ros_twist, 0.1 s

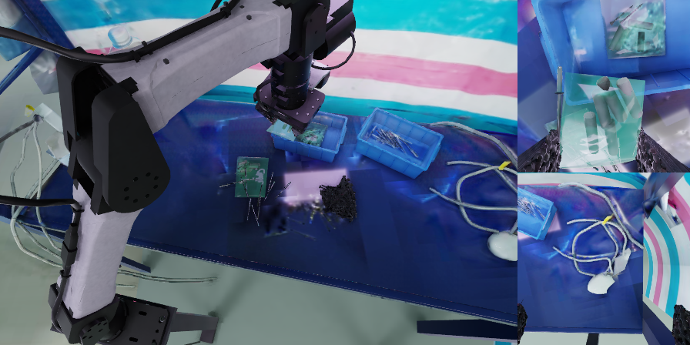R 276 -353 310, 45 2 -90, -1 -100 -2, 94. L 387 66 105, 7 7 -99, -36 -93 -9, 49. Camera 56 4 566, 43 18 -89, 21 -97 -10

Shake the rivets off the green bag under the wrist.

right_twist: {linear: {x: 0.000, y: 0.000, z: 0.000}, angular: {x: 0.00, y: 0.00, z: 0.00}}
right_gripper: {position: 0.094}
left_twist: {linear: {x: 0.051, y: -0.036, z: -0.037}, angular: {x: -0.07, y: -0.08, z: 0.21}}
left_gripper: {position: 0.047}
